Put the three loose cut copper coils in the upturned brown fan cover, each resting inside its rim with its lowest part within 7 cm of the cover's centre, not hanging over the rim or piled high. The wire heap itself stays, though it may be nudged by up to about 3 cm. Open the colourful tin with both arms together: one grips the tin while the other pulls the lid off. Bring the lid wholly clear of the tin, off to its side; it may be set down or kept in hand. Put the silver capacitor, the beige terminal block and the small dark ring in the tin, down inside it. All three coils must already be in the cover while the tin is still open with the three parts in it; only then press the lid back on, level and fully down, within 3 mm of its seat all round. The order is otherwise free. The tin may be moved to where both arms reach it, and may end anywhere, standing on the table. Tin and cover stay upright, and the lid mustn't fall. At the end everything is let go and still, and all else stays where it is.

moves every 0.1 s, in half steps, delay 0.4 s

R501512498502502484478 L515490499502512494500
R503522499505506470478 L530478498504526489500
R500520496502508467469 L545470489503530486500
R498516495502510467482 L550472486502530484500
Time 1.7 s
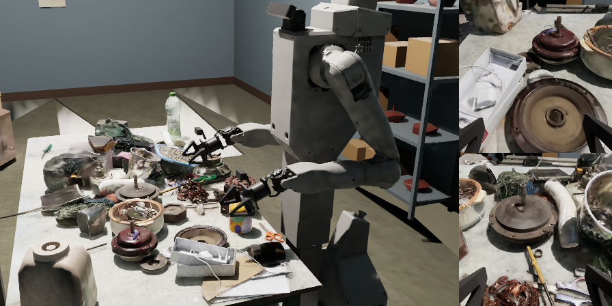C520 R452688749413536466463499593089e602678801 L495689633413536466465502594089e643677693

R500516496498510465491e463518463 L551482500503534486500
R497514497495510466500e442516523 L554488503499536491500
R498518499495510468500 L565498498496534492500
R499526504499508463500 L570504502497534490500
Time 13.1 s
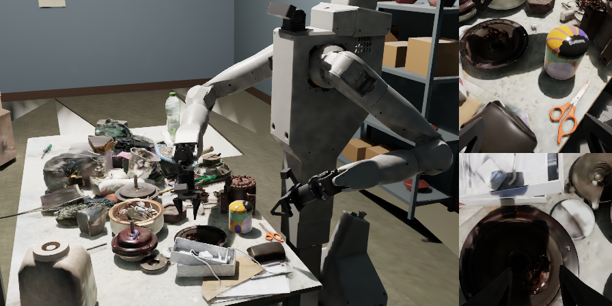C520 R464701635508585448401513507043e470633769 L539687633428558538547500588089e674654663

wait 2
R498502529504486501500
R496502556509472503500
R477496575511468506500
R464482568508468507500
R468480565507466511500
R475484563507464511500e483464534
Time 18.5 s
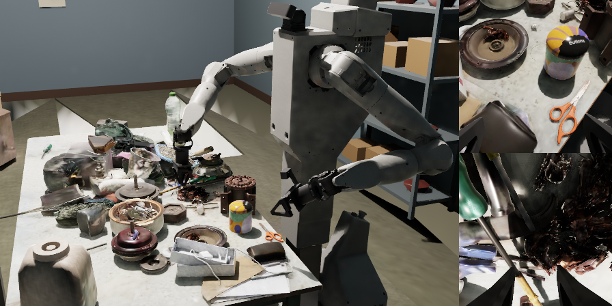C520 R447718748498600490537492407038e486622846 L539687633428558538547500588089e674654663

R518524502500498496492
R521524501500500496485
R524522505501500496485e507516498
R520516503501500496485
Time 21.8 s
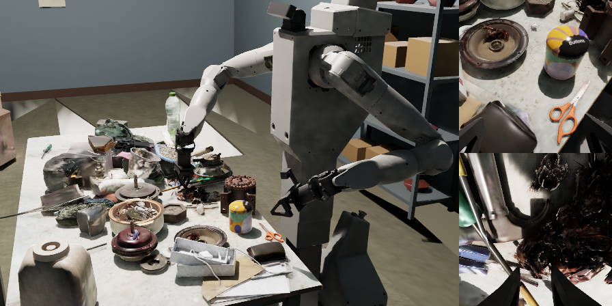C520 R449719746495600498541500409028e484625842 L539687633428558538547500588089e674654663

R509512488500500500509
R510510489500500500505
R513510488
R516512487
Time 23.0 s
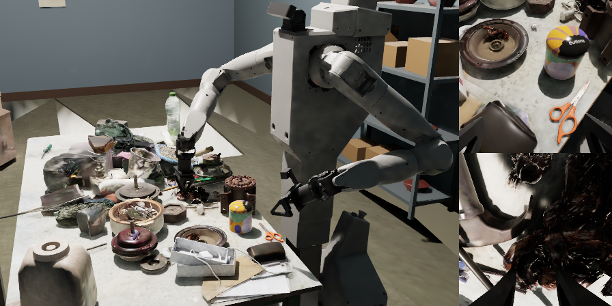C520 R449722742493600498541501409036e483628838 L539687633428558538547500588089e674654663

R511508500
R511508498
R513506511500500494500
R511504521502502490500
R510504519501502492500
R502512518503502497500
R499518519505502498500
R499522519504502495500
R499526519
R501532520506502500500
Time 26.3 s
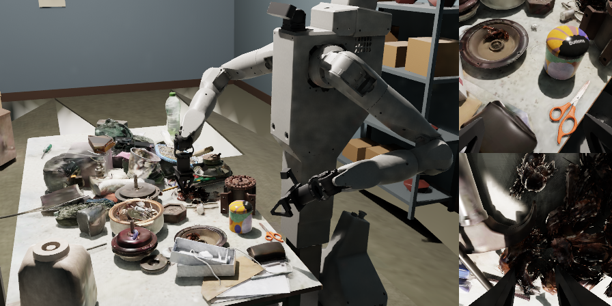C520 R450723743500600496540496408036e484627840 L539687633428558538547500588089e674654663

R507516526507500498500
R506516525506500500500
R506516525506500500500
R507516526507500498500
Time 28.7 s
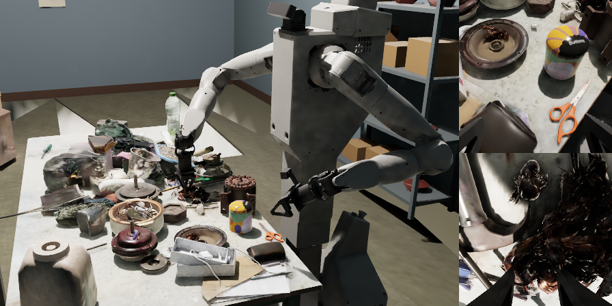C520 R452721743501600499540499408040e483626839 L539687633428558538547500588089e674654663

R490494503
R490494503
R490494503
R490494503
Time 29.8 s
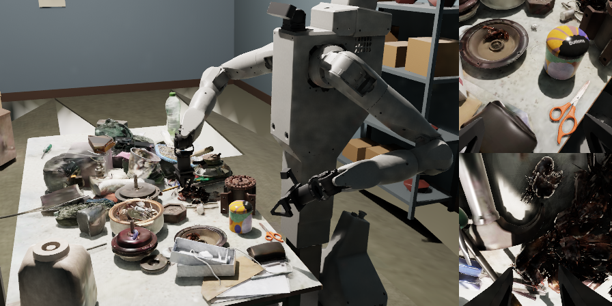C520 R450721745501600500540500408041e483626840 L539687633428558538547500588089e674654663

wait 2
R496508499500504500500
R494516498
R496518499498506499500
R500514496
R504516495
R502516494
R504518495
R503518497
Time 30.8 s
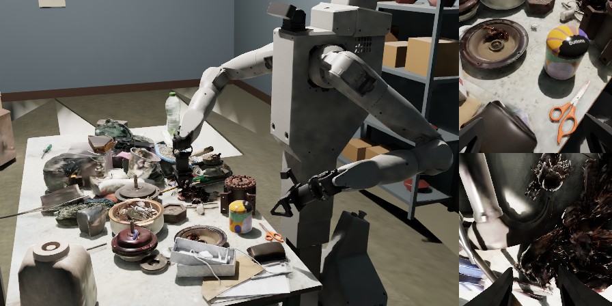C520 R448723746500600500537500407041e484626840 L539687633428558538547500588089e674654663

R505514498
R508510496
R508508496
R508506496
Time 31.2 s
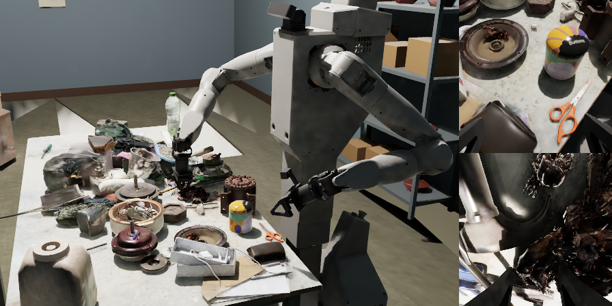C520 R448725746500600500537500407041e484627839 L539687633428558538547500588089e674654663

R508506496
R506506496
R508506496
R508504496
R507504498
R508504496
R507504498
R505504498
R508504496
R508504496
R505504498
R505504498
R508504496
R507504498
R505504498
R508504496
R508504496
R506504496
R505504498
R508504496
R507504498
R505504498501500498492
R508504496501500498492
R505504498501500498485
R505504498501500498492
R505504498500500500492
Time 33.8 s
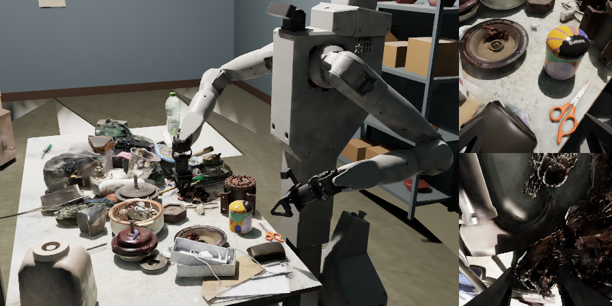C520 R448726746500600500536500407041e484628839 L539687633428558538547500588089e674654663

R504492495500500500492
R503480492
R500458496
R498438493
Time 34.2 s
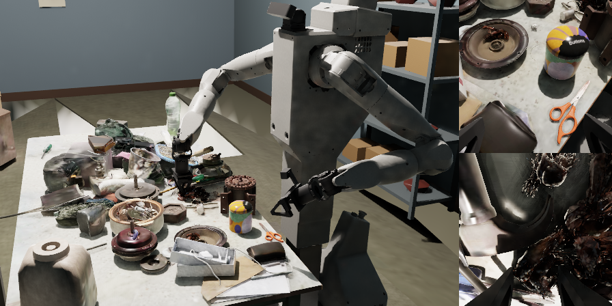C520 R448726745500600500536500407040e484628839 L539687633428558538547500588089e674654663

R491418495
R487410500
R492442499
R493478502
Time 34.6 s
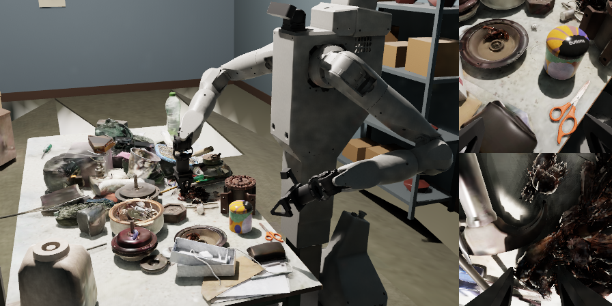C520 R449722745501600501536501407040e483627839 L539687633428558538547500588089e674654663

hold
R505504504
hold
hold
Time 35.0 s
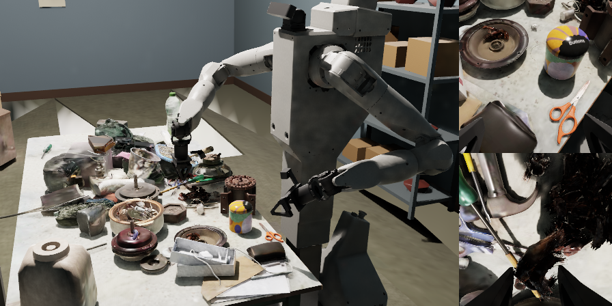C520 R447708744499600499536500407040e482621842 L539687633428558538547500588089e674654663

hold
R509488476501512496490
R517474449503524492490
R515474442500518496490
R516476427497516497490
R520486428498524493490
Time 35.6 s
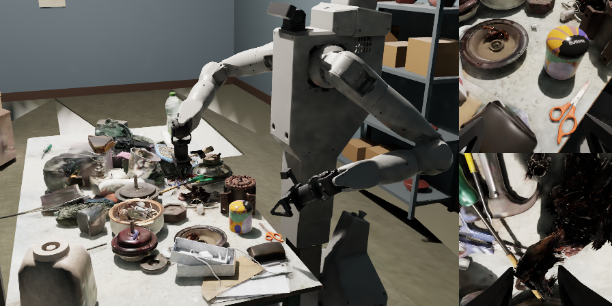C520 R448708744500600501534501406040e482621841 L539687633428558538547500588089e674654663

R521492431498524493490
R521496427498522493490
R523498425500526494490
R521502431500524494490
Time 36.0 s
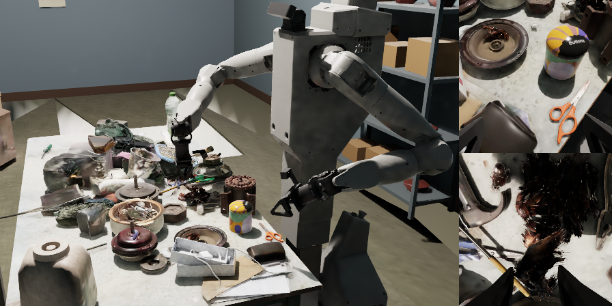C520 R452705735505600502519501402040e479624835 L539687633428558538547500588089e674654663

R526500429498522493490e495534445
R527500427498524493490e497536444
R526504431498524493490
R528504429499522491490
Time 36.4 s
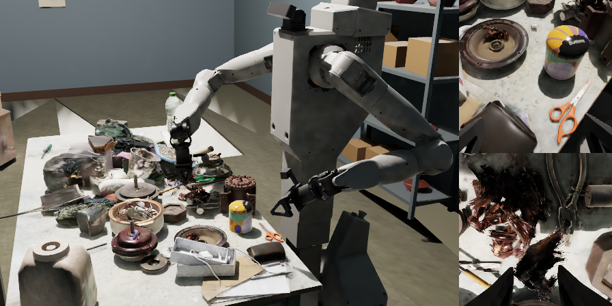C520 R455704722510600500500500400040e475628825 L539687633428558538547500588089e674654663

R529502428497524490490
R521498431496524492490
R524498430496524494490
R525500426496526494490
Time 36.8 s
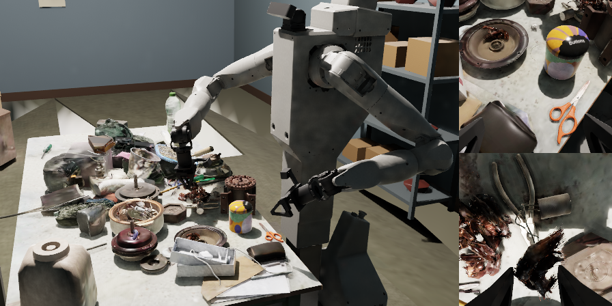C520 R459704708514599497482500402040e474634815 L539687633428558538547500588089e674654663

R526502429496522492490
R529500428496522492490
R526500424496526494490
R524498428494524493490
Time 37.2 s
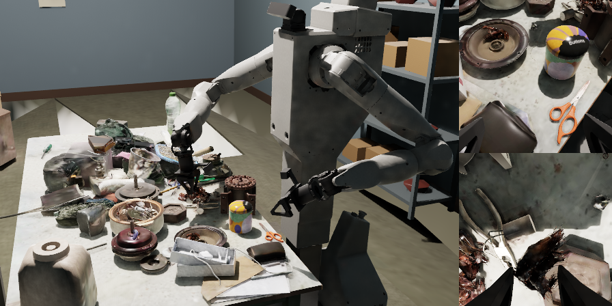C520 R463704696518598493464500407040e474638805 L539687633428558538547500588089e674654663

R526500429494524493490
R527502427494526493490
R527502433496524494490
R530500430496522494490
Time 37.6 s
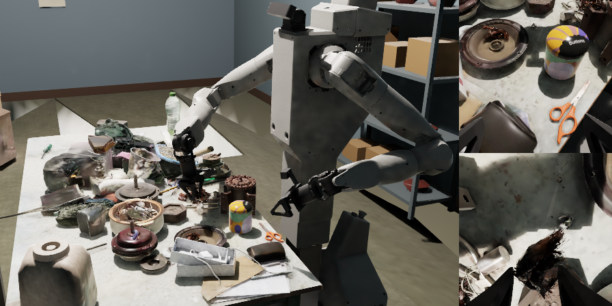C520 R467704682521597488448500415040e476643796 L539687633428558538547500588089e674654663

R528498425494526493490
R524498430493524495490
R530502430493524495490
R529508428493526495490
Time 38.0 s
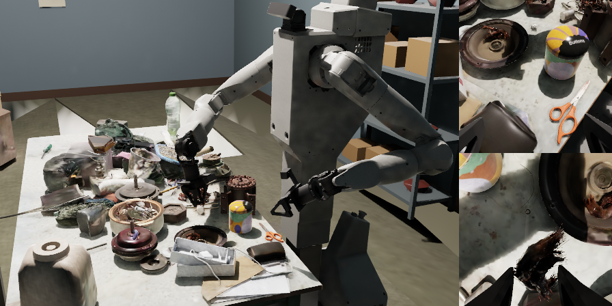C520 R472704670522596481433500425040e479648787 L539687633428558538547500588089e674654663

R527508433493522495490
R530526441496514494490
R525544445497510497490
R521550450498510499490
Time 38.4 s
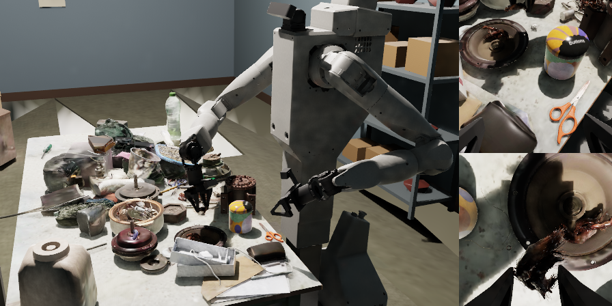C520 R475704656520594473420499439040e483653778 L539687633428558538547500588089e674654663

R519556466e545532465
R512562479e542530473
R509554488
R507540494
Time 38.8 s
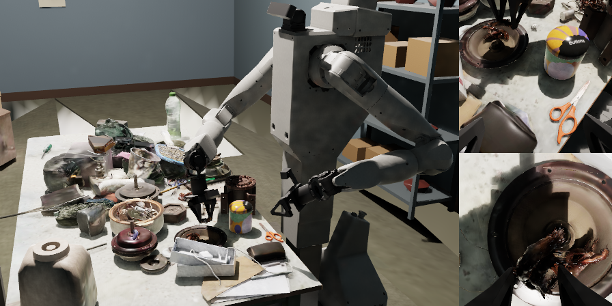C520 R479710645519593468414500448040e490659769 L539687633428558538547500588089e674654663

R502518494500500500514
R502504494500498500509
R500500496500498500506
hold
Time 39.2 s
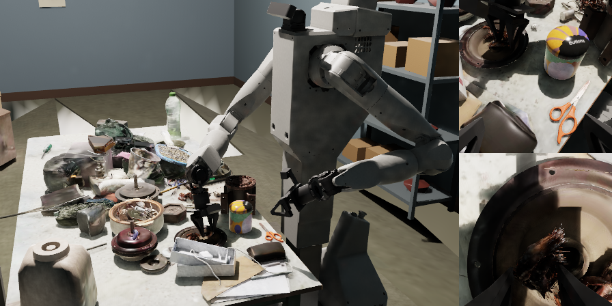C520 R481721642519592467413501450040e496663765 L539687633428558538547500588089e674654663

hold
hold
R502470501
R501440503
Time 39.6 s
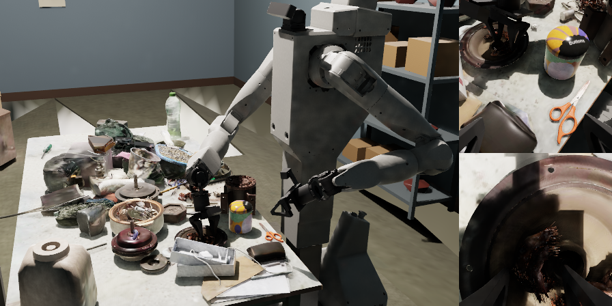C520 R481722641519592467414500450048e497664764 L539687633428558538547500588089e674654663

R497414503
R485404505e473482516
R483440506e485490512
R488482504
R498506506
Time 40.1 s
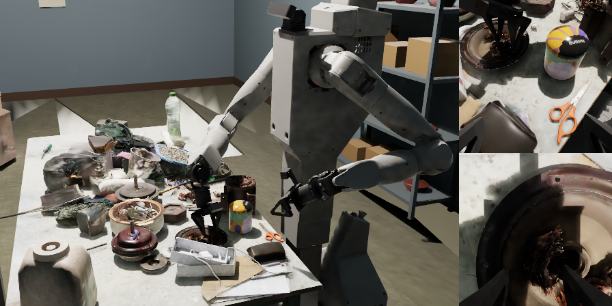C520 R483716642521593468414502449048e495662764 L539687633428558538547500588089e674654663

R500510506
R497504503
R495502502
R495500502
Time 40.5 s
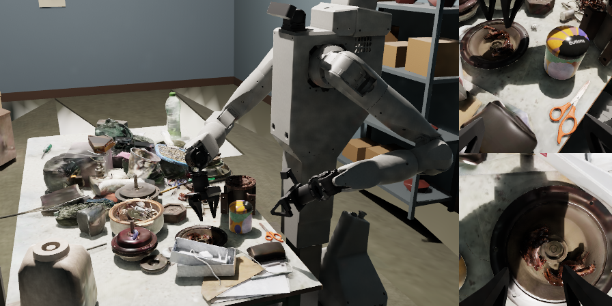C520 R481704641520592467414500448048e492660765 L539687633428558538547500588089e674654663

R495500502
R495500502
R495502502
R496500500
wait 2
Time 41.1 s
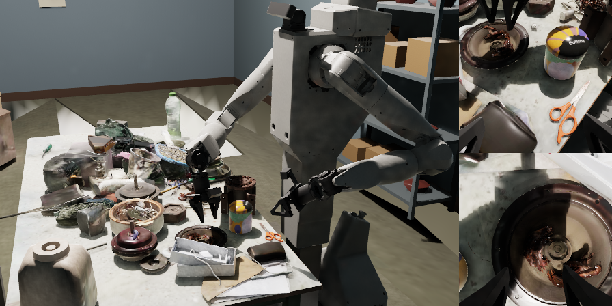C520 R481705642520592467414501449048e492660766 L539687633428558538547500588089e674654663

R498500529498512499500
R493498559496522499500
R495508571499520497500
R496516575501522498492
R496508573500524500492e567552561
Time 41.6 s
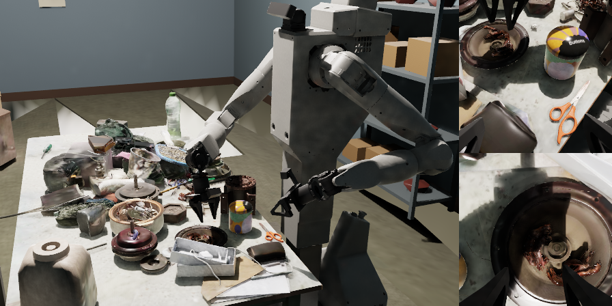C520 R480705643519592467413500450048e493661767 L539687633428558538547500588089e674654663

R502502575497524497500e621580541
R510508555499516497500e610570519
R516512566498522495500e627572519
R517512576498526495500e644572519
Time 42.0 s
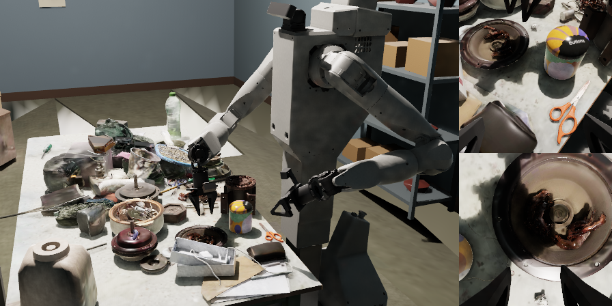C520 R477705655513592463406499465042e497666779 L539687633428558538547500588089e674654663

R512508588496530494500e658568516
R508506571498526495500e632552506
R509508580498528495500e630544512
R511506585497530497500e632538512
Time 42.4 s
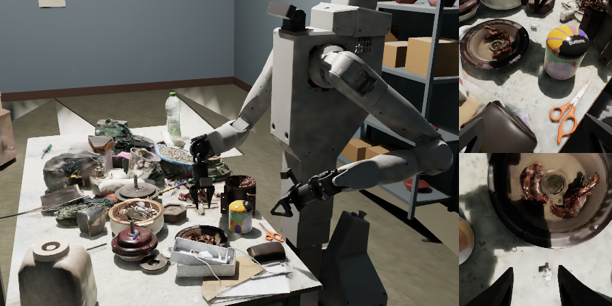C520 R476705665508592461403498475040e512675784 L539687633428558538547500588089e674654663

R512508590497530497500e632532512
R513506564497522497500e603522499
R511506562497520497500e594516500
R511502562495522496500
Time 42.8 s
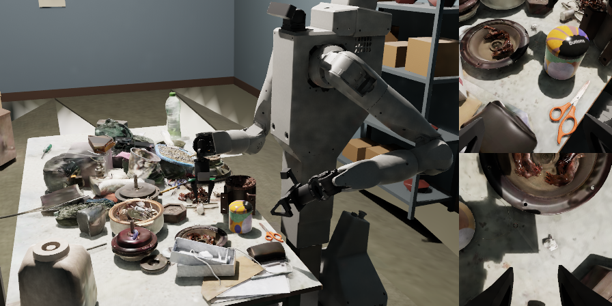C520 R474704676503591459401498490040e530683786 L539687633428558538547500588089e674654663

R508500565497524497500
R504502542498516499500e565504486
R504502540498514499500e568504476
R509498544495518496500
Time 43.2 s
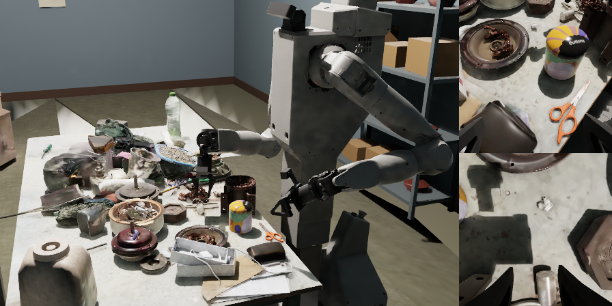C520 R474705691496590457400499506040e548687787 L539687633428558538547500588089e674654663

R504496563494524498500
R502504548498516499500e563498474
R503504544498516499500e566496458
R507496543494520498500
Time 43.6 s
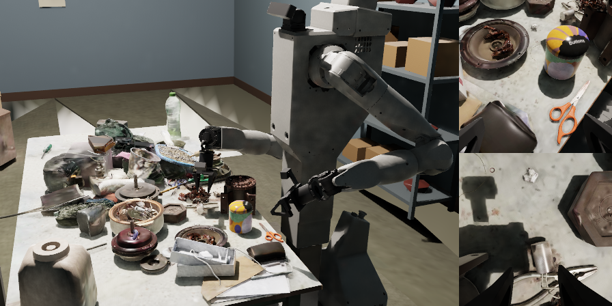C520 R473705701491590457402499520040e561688787 L539687633428558538547500588089e674654663

R504494559494524498500
R499502549498516499500e547492470
R500502545498516499500e548490458
R506498543494520500500
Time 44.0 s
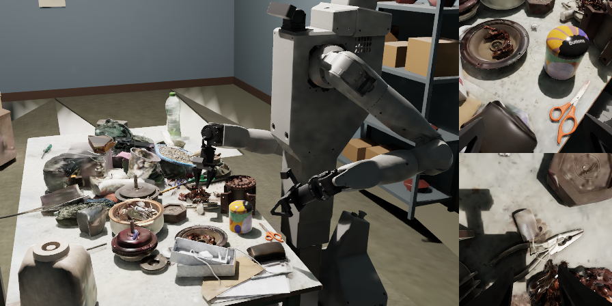C520 R472705713484589458406499534040e572687783 L539687633428558538547500588089e674654663

R501496560496524500500
R499504549500516500500
R499508542498512499500e523494483
R497508550496512500500e523494483
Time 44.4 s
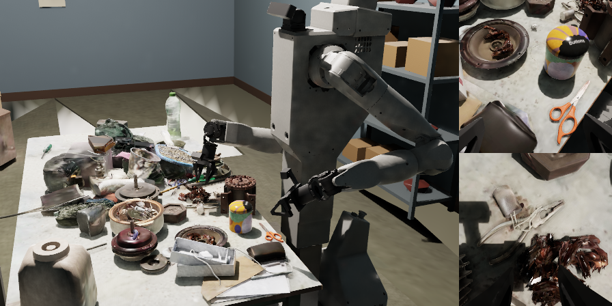C520 R470704725478588459411499546040e581686779 L539687633428558538547500588089e674654663

R497512561498514499500
R504510542501508498500
R501518526
R499524519
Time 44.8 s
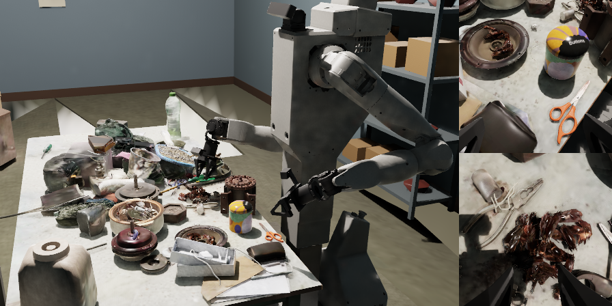C520 R469705736472588460418500557040e587684777 L539687633428558538547500588089e674654663

R499526519
R502526518
R503520510
R502516507
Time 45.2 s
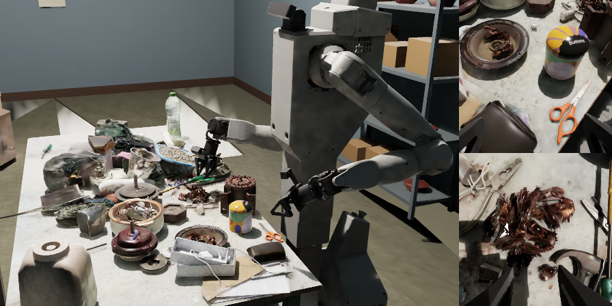C520 R469707745470588462421499561040e590684777 L539687633428558538547500588089e674654663

R502514507
R502512507
R501514509e503500516
R501514509e502500518
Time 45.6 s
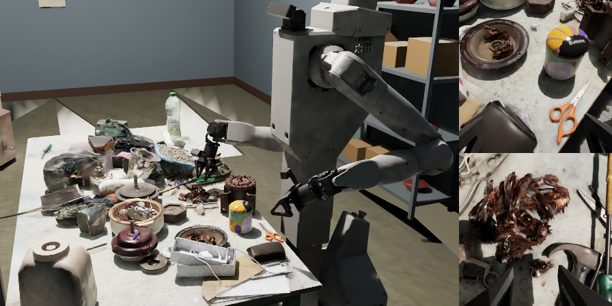C520 R468711748470588462421499561040e590683778 L539687633428558538547500588089e674654663

R501510509
R501504503
hold
hold
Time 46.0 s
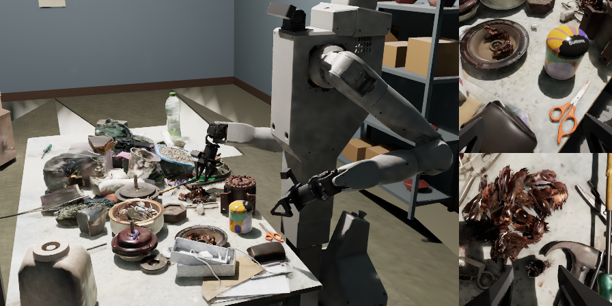C520 R468713750470587461421500561040e591683778 L539687633428558538547500588089e674654663

R504518506
R510538512
R510550512
R512550502e512496515
R506534496e505498521
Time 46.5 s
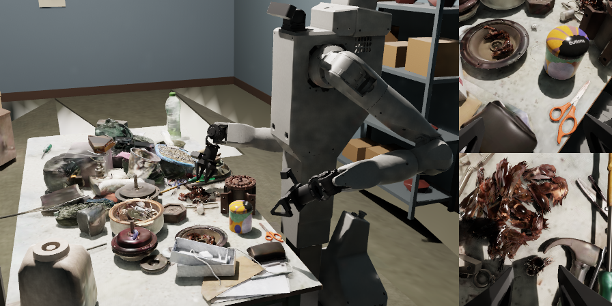C520 R468715750470587462421499561040e591683780 L539687633428558538547500588089e674654663

R504524501
R500514506500500500492
R502506501500500500492
R503502499500500500485
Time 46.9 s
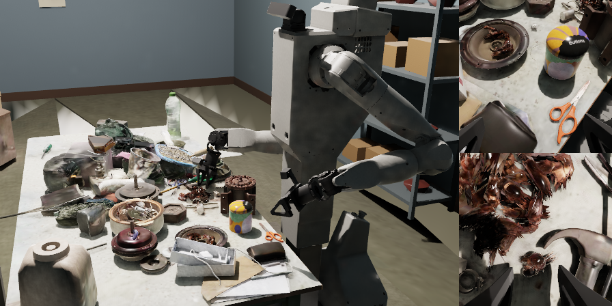C520 R469723752470587461421500561040e593683780 L539687633428558538547500588089e674654663

R502502501500500500485
R502500501500500500485
R502502501500500500487
R502502501500500500488
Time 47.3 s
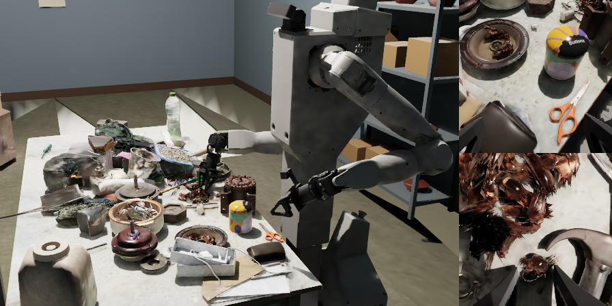C520 R469725752470587461421500561029e593683782 L539687633428558538547500588089e674654663

R502502501500500500492
R502502501500500500492
R502472501500500500492
R502442501
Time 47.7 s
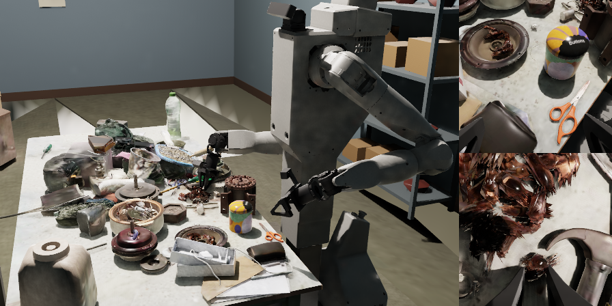C520 R469725752470587461421500561020e593683782 L539687633428558538547500588089e674654663

R498418499e485504535
R495412502e479506535
R494446504
R493478502
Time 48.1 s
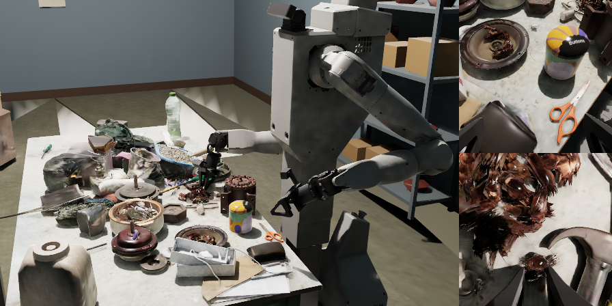C520 R470723752471587461421501561020e593683782 L539687633428558538547500588089e674654663

hold
hold
hold
hold
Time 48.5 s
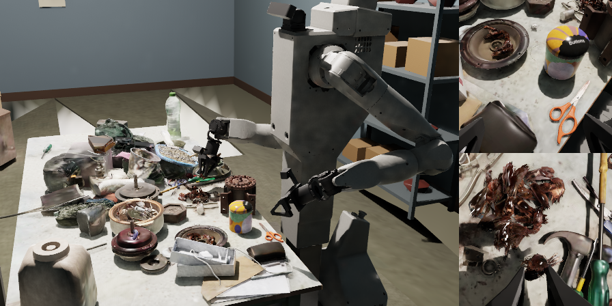C520 R470709752470587461421500561020e591683787 L539687633428558538547500588089e674654663

R500480470497488503490
R501458441492474505490
R502462424489468507490
R494470430488472508490e473508488
R498484437491478507490e480506484
R500492430490478505490
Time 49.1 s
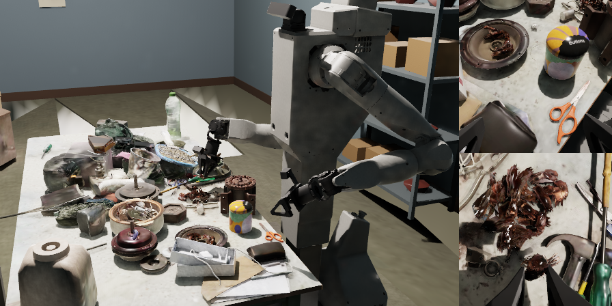C520 R471708749472587459418501557020e590684788 L539687633428558538547500588089e674654663

R502494424488474504490
R500496432490476503490
R500494432495478502490
R501496428497474501490e446508514
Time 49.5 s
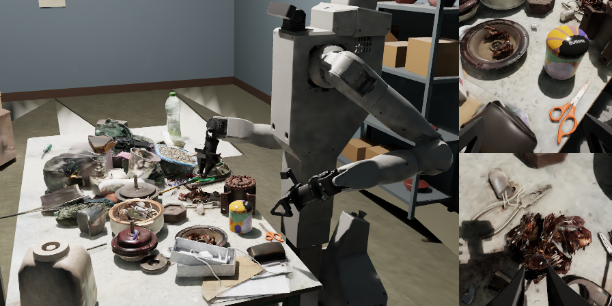C520 R471703735477582448408500540020e585685787 L539687633428558538547500588089e674654663

R499496427500474500490e435508519
R492496463501484503490
R492494463501486503490
R502500443500478500490
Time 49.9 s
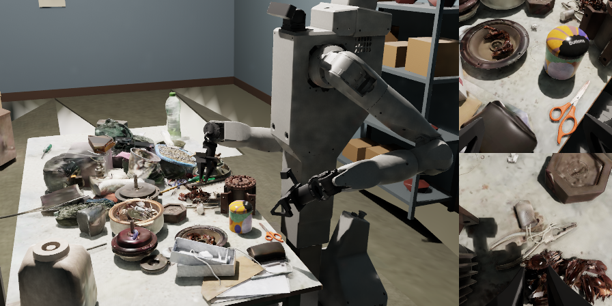C520 R472703720486579440403500524020e580686785 L539687633428558538547500588089e674654663

R504498425500472500490
R491492454499484502490e450502503
R493494457499486502490e449500507
R496500447501480503490
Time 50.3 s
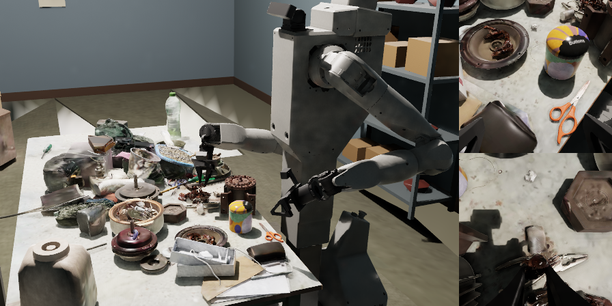C520 R473703709494579439400500510020e571687787 L539687633428558538547500588089e674654663

R498500431501474503490
R494490453499484502490
R494488453497486501490e446496495
R501496439498478499490e434494493
